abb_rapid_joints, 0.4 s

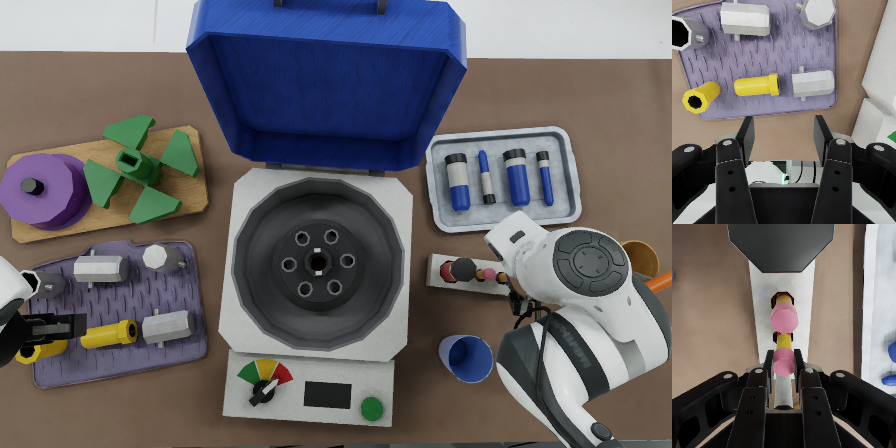R joints 67 -6 -54 -135 -20 127 -55, 470 -325 80, -1 -18 -98, 99 -13 1, 21. L joints 10 -30 -16 -129 -8 101 -4, 400 358 272, -1 0 -100, 7 -100 0, 51. Camera 444 9 851, 16 -2 -99, 0 -100 2
T_ROB_R: MoveAbsJ [67.5,-6.1,-53.7,-134.9,-19.5,126.8,-54.7], vmax, fine, tool0;
T_ROB_R: g_MoveTo 21.0;
T_ROB_L: MoveAbsJ [9.6,-30.3,-16.3,-129.3,-8.1,100.6,-4.0], vmax, fine, tool0;
T_ROB_L: g_MoveTo 51.0;

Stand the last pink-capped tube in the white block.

T_ROB_R: MoveAbsJ [67.5,-6.1,-53.7,-134.7,-19.5,126.6,-54.7], vmax, fine, tool0;
T_ROB_R: g_MoveTo 38.7;
